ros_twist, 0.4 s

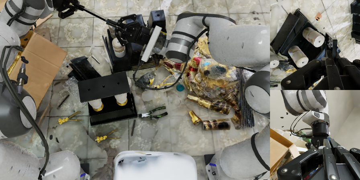R 529 106 408, 28 89 36, 69 -44 57, 8. L 660 233 350, 28 -57 -78, 69 -45 57, 8. Camera -31 41 1134, 36 -1 -93, -7 -100 -2

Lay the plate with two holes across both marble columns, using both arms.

right_twist: {linear: {x: 0.003, y: -0.003, z: 0.001}, angular: {x: 0.02, y: 0.01, z: -0.01}}
right_gripper: {position: 0.000}
left_twist: {linear: {x: 0.000, y: 0.002, z: -0.002}, angular: {x: 0.01, y: 0.00, z: 0.02}}
left_gripper: {position: 0.048}
